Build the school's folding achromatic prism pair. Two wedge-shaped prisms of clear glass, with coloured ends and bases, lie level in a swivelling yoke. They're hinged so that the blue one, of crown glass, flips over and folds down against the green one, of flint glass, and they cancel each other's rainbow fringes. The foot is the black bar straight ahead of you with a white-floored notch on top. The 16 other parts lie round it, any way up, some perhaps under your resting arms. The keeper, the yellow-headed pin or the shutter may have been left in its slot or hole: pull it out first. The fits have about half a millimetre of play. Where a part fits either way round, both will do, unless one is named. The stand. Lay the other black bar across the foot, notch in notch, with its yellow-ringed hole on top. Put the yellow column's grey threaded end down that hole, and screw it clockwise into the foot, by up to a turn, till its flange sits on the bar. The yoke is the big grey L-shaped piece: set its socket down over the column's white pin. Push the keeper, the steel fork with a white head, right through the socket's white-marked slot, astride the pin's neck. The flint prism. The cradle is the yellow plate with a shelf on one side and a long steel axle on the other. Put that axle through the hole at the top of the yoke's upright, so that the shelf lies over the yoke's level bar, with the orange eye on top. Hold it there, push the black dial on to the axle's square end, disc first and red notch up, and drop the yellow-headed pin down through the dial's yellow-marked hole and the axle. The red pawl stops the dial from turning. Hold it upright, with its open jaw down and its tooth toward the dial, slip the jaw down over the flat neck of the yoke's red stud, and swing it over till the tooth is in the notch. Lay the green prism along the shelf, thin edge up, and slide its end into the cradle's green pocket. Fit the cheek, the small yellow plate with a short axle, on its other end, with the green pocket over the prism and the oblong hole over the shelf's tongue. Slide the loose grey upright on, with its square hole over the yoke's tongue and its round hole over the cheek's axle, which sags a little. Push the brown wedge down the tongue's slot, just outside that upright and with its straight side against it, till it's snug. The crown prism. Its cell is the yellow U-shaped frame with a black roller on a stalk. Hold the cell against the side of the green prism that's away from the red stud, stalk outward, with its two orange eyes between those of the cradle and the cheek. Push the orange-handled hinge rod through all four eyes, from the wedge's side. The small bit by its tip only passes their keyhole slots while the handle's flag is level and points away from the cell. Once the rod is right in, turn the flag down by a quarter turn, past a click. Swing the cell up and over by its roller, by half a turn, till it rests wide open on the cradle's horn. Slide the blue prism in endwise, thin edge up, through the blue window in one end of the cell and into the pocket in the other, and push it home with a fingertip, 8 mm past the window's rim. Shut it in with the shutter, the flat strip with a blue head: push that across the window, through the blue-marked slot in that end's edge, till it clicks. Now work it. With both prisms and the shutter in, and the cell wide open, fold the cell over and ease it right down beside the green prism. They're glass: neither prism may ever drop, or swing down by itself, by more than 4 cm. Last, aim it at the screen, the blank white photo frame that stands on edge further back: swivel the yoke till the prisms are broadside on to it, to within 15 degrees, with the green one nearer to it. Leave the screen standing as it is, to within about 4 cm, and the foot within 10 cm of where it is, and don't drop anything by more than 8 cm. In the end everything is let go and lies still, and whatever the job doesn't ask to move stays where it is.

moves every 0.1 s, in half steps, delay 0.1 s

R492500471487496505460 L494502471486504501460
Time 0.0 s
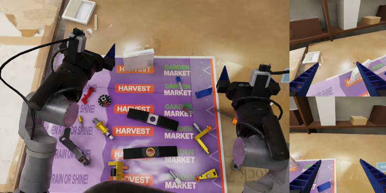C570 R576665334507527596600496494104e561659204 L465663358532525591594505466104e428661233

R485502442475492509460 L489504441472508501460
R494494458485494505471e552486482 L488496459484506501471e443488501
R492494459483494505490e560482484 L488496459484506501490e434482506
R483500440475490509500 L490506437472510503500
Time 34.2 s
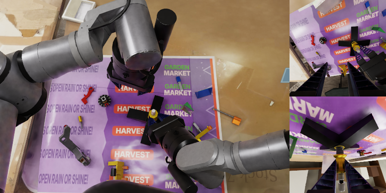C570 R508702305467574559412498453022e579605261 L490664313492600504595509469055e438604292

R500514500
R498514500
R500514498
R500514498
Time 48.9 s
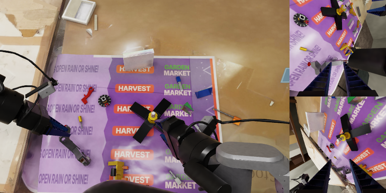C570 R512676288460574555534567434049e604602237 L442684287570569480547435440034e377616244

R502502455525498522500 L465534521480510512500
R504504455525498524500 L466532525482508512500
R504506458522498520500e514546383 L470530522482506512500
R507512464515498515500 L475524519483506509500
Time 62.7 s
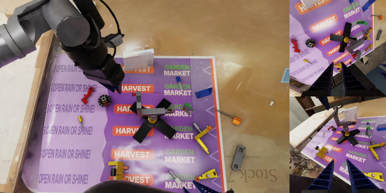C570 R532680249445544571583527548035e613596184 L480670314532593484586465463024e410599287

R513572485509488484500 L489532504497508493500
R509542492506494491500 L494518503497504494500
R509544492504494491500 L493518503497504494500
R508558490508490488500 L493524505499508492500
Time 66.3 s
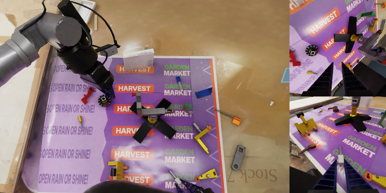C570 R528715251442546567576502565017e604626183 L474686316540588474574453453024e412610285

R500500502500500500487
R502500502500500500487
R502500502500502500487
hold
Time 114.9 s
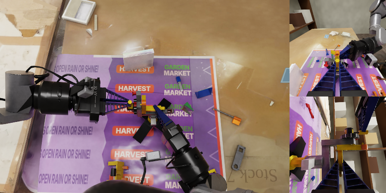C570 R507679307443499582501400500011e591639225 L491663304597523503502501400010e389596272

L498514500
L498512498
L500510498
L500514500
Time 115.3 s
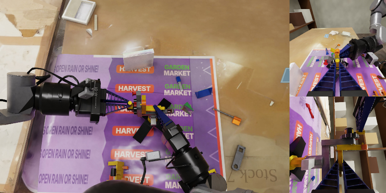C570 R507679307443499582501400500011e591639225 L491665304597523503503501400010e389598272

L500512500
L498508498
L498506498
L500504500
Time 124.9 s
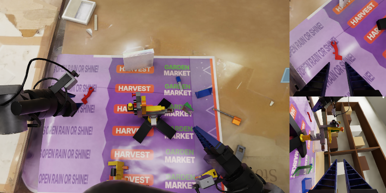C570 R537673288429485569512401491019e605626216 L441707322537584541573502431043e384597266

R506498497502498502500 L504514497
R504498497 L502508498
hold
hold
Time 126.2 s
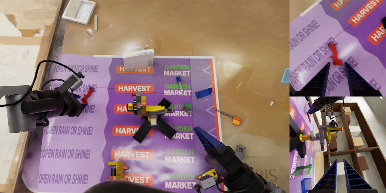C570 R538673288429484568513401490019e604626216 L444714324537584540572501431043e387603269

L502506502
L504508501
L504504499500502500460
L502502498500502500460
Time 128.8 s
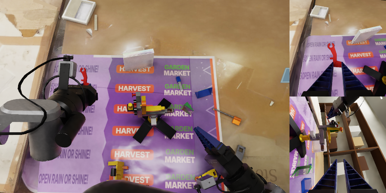C570 R538673288429484568513401490019e604626216 L454679326507570571600493497023e388609267

L523464502503468483490
L526466499501468482490
L522470500500470480490
L524472497498472478490
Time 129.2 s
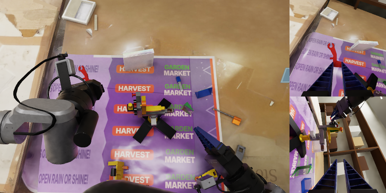C570 R538673288429484568513401490019e604626216 L458672326498568573596480521023e394616272

L520472498496470478490
L522472500497470476490
L518474501498470478490
L518474499496470478490
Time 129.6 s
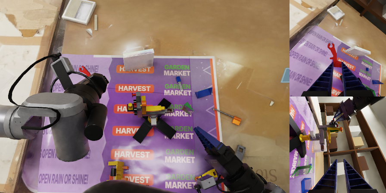C570 R538673288429484568513401490019e604626216 L462667325493571570584466543023e401619275

L522474500496472476490e527488523
L522474500493474475490e519474525
L518476499491476475490
L518478501491476473490
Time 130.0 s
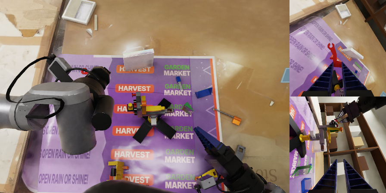C570 R538673288429484568513401490019e604626216 L466662324492576565565455561023e406618279

L520480498488478472490e502478512
L520480496488478472490e498470511
L519476503489478474490
L522478500488478472490
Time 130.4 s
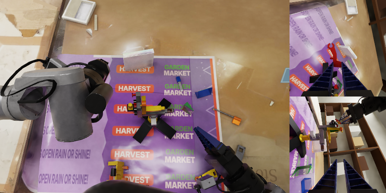C570 R538673288429484568513401490019e604626216 L469658323497582557543450575023e406615281

L524478497488478470490
L522482496486480470490e484470503
L522484496484484470490e473462499
L518482501484488470490
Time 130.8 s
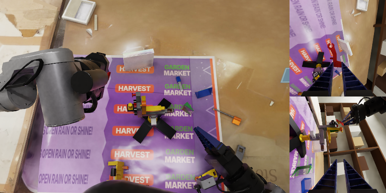C570 R538673288429484568513401490019e604626216 L474655322508587548519451585023e405613280

L522484498483490467490
L520484496481490467490
L520486496481490467490e472490483
L520484498481490467490e472494481
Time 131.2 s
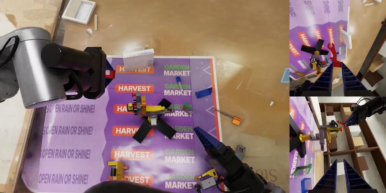C570 R538673288429484568513401490019e604626216 L479651321526589538502461592023e400612277

L518486497482492469490
L522486496481492467490
L522488496481496467490
L524490496483500467490
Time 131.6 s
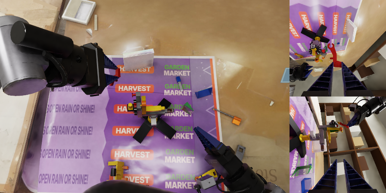C570 R538673288429484568513401490019e604626216 L483648320545585527489475596023e395614273

L524494496483504465490
L524498496485508464490
L522500496485510466490
L522498496485510466490
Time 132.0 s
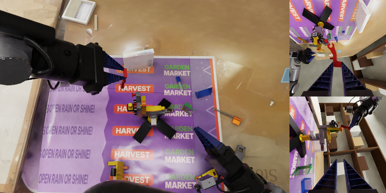C570 R538673288429484568513401490019e604626216 L488647318567573515490489599023e394621268

L522498498485510464490
L522498496485510464490
L512508500490504480490
L505516503497500493490
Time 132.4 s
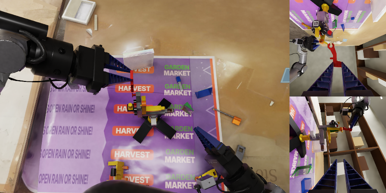C570 R538673288429484568513401490019e604626216 L493646317583556503497500600023e397630265

L504516501
L504516499
L504516499498502498490
L504516499
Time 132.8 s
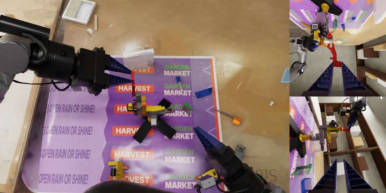C570 R538673288429484568513401490019e604626216 L493649317584554502497501600023e398632263

L504514497499500496490
L502508498
hold
L502496502
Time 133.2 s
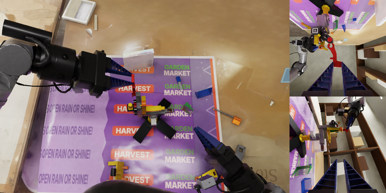C570 R538673288429484568513401490019e604626216 L493652317585553502497502600023e398633262

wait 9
L499502494500496500490
L496504491502492500490
L494506491502494502490
L497504496
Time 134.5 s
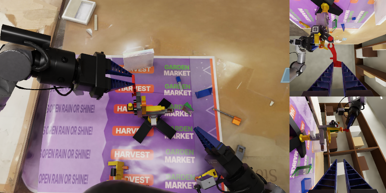C570 R538673288429484568513401490019e604626216 L493652316585552505494500600023e397634260

hold
L498504500
L498504500
L498504500
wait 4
L498506500
L498512500
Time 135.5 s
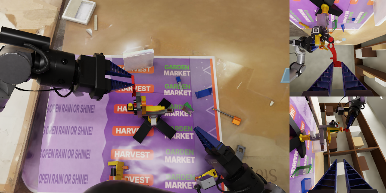C570 R538673288429484568513401490019e604626216 L493652316585553506493500600023e397634259

L500514500
L502514498
L500512498
L500512500
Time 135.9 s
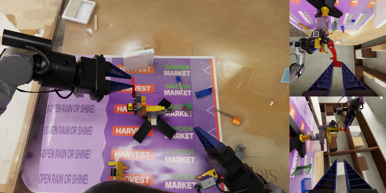C570 R538673288429484568513401490019e604626216 L493655316585553506493500600023e397635259

L502510500
L502508500
hold
hold
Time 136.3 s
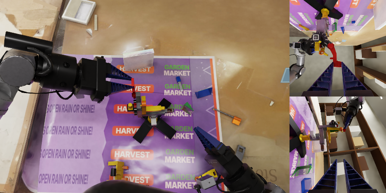C570 R538673288429484568513401490019e604626216 L493656316585553506493500600023e397636258

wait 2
L501498494513500502490
L502498487525500503490
L499498486525500503490
L499498486525500503490
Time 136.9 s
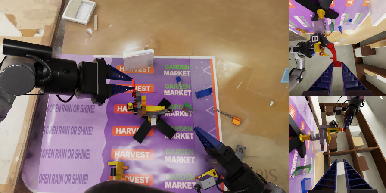C570 R538673288429484568513401490019e604626216 L493656315584553512493489599023e395637255

L499498484529500503490
L499498484525500501490
L499500486523500502490
L501500485527500503490
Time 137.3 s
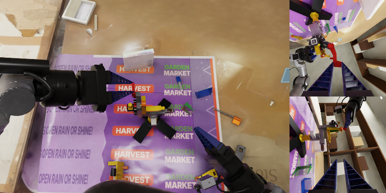C570 R538673288429484568513401490019e604626216 L493656313583551523492469595023e393639248

L499500486525500501490
L499500486525500501490
L499502486527500503490
L501502485523500502490
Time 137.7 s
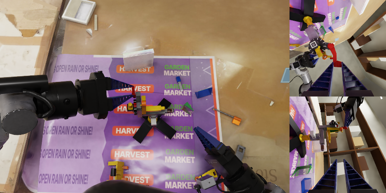C570 R538673288429484568513401490019e604626216 L493656310582546533493451587023e392641240

L502502487523500502490
L501504485527500503490
L501504485523500502490
L501504485523500502490
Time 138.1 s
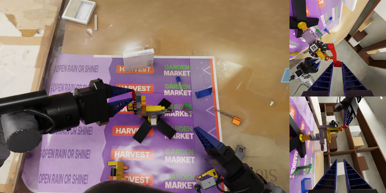C570 R538673288429484568513401490019e604626216 L493656308581541541494435576023e392643232

L501504485527500501490
L502504487522500500490e510510455
L502506489525500501490e510510457
L502506487527498503490
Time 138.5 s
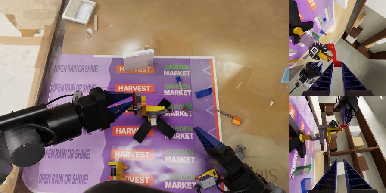C570 R538673288429484568513401490019e604626216 L494657306581533549495422562023e393644223

L500506488522498500490
L502506487522500500490
L500510490527500503490
L500508492523500502490
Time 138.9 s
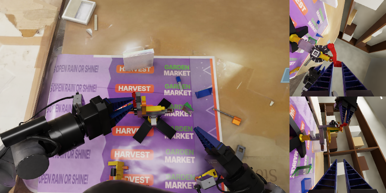C570 R538673288429484568513401490019e604626216 L494658304580524555496411545023e392644217

L500510492522500500490
L500510492527500501490
L501510494521498502490e450446569
L503510493523500502490e460446587
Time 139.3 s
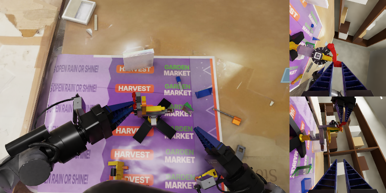C570 R538673288429484568513401490019e604626216 L494660302580514559496404527023e386638221

L502512491527502503490
L502512491525502503490
L501506496511500502490
hold
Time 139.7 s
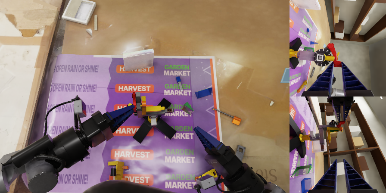C570 R538673288429484568513401490019e604626216 L494662301579505561498401510023e382632232

hold
hold
hold
L500502500500500500514
L500502500500500500510
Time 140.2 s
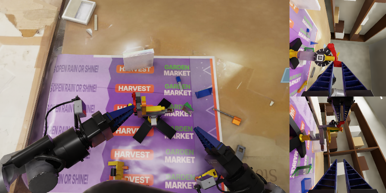C570 R538673288429484568513401490019e604626216 L494662301579505561498401510024e382632232

L500500500500500500507
hold
hold
hold
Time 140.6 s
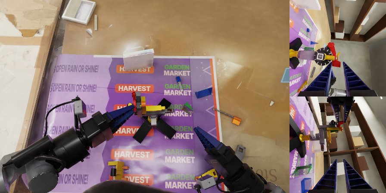C570 R538673288429484568513401490019e605626216 L494662300579505561498401510032e382632232

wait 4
R498472511498508498515 L495500497
R496444519498516498515 L488500492
R490426520498516500508 L486498488
R490452510498510502500 L492498491
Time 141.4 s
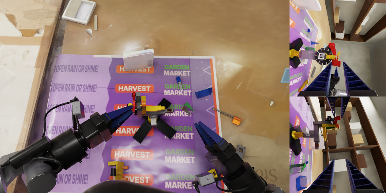C570 R538666291434486574510401490033e607622214 L492662300579505561499401511032e381630232

R494476513489516504500 L488498490
R498492523476524503500 L481496485
R494488522472524503500 L477492486
R494492520472524505500 L476484490496500501500
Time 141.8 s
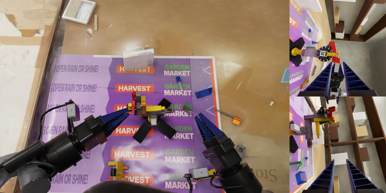C570 R537662295446495584509400500033e610618211 L489662298579505561499401511032e379626231

R494496520472524505500 L480474500493500505500
R494496520471524506500 L485464509493500505500
R494494520472524505500 L488458514493500505500
R492492522474524505500 L488460514493500507500
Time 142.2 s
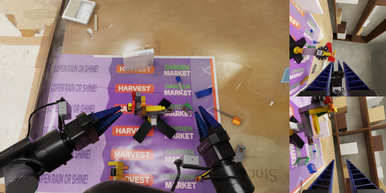C570 R538663300463514592513403520033e610617210 L485657298579512561502401517032e375619231

R492492522472524505500 L490460512493500505500
R492490522474524505500 L490464510491500506500
R492490524474524505500 L490474500491502506500
R492492524474524505500 L492482491491504506500
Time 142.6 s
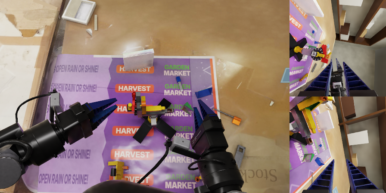C570 R538663304481534592521410538033e607621219 L482650300578520559507403524032e372611230

R494488523475522509500e468518555 L494492481491506504500
R498490521474520511500e472508548 L497496472492508501500e495488472
R503490518473516517500 L498500466494506499500e501532431
R503490514474514521500 L499496464499506496500
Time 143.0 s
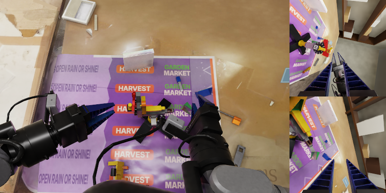C570 R538664307492553584534422552033e601623230 L481649296580526554510405530032e371605228

R509490515475514521500 L501496461501504494500
R509492513476514523500 L498498466501502494500
R511494514474514523500 L501498463501504494500e543550414
R511494514474514523500 L501500463501504496500e541536425
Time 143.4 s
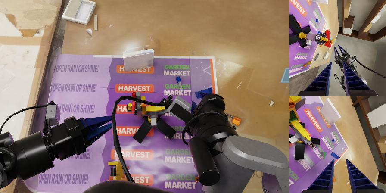C570 R539664309490569572551441563033e601618234 L482649287583523550508405530032e377619207

R511492514476514523500 L501506463501504496500
R510494512474514523500 L501510465501504494500
R512512512476512525500 L500520469501502496500
R514530510481510528500 L501528473502502498500
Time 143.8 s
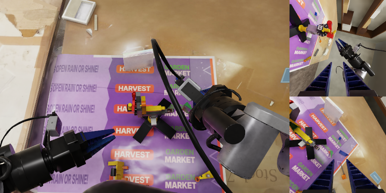C570 R540664310482580558565465568033e603614235 L482650279586519547506404528032e385625194

R516556499489506527500 L504528479
R516568497499502525500 L504526487
R515576491498500523500e511540439 L502524487
R513550493499502515500e503530461 L500516492
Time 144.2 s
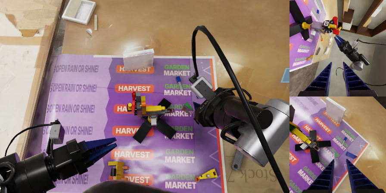C570 R542675311468578554571482568033e606617226 L483656275587518547505404528032e390627188

R509548494499502515500 L503516493500500498500
R507558495502498520500 L502522491
R512572490500500520500 L502524491
R513556491499502515500 L503516493
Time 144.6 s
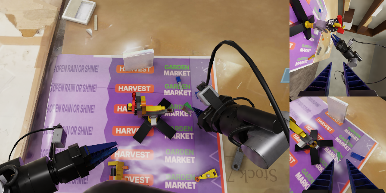C570 R543686310457573554572491569033e606622219 L483659273587517547505404527032e393628186

R504544497498502511500 L503514493
R497538505500500508500 L501514494502500498500
R496536503499500506500 L501512494
R498530502499500506500 L501512496
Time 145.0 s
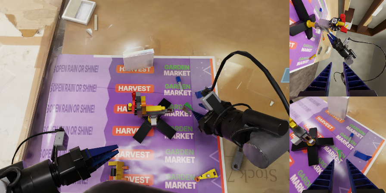C570 R544695310452569554572496569033e605626216 L484662272587516547504404527032e395630185

R498524500 L502508498
R500520500501502504500 L502506498
R496518501 L502506498
R498518498498500502500 L502506498
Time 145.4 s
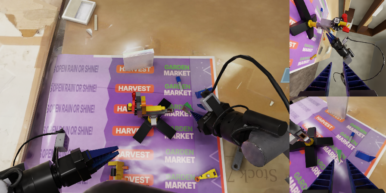C570 R543699311450567555573498569033e603628216 L484664271587516547504404527032e396630184

R496516501499500504500 L502506498
R498514502 L502506498
R498510500 L502504498
R498504498
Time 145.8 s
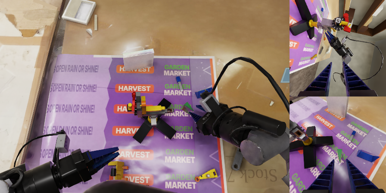C570 R543702311449567554573500569033e602630216 L484665271587516547504404527032e397631183

hold
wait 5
R493508507
R488516512
R490514514
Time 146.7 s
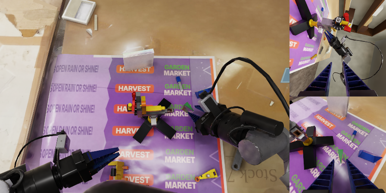C570 R542703311449567554573500568033e601631217 L484665270587516547503404527032e397631183

R492512512
R498506509
R497506507
R496506509
